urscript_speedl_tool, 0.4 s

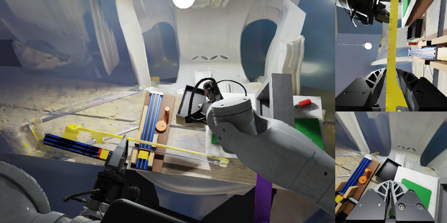R 104 860 267, -12 90 43, 97 0 25, 0. L -111 850 176, 30 3 95, 1 100 -4, 24. Camera 992, 0 96 29, 100 0 0

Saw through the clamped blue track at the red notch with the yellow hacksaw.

speedl(in_tool([0.000, 0.000, 0.000, 0.00, 0.00, 0.00]), a=5) # right
rq_move(255) # right
speedl(in_tool([-0.029, -0.114, -0.004, -0.01, 0.12, -0.03]), a=5) # left
rq_move(255) # left
